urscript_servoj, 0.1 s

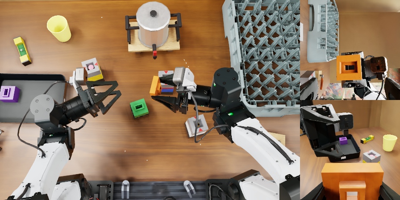R joints 20 77 35 28 -54 -10, 276 4 235, 23 96 -15, 97 -24 -5, 52. L joints 9 68 19 47 71 -88, 274 123 239, 44 -90 0, 0 0 100, 71. Camera 33 24 898, 30 0 -95, -1 -100 -1
servoj([0.3572, 1.3433, 0.6093, 0.4906, -0.9421, -0.1738]) # right
rq_move(113) # right
servoj([0.1574, 1.1838, 0.3338, 0.8138, 1.2315, -1.5311]) # left
rq_move(59) # left

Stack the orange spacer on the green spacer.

servoj([0.4271, 1.4050, 0.8502, -0.0166, -0.8670, -0.6107]) # right
rq_move(142) # right
servoj([0.3999, 1.2398, 0.3186, 0.8733, 1.2463, -1.5369]) # left
rq_move(57) # left
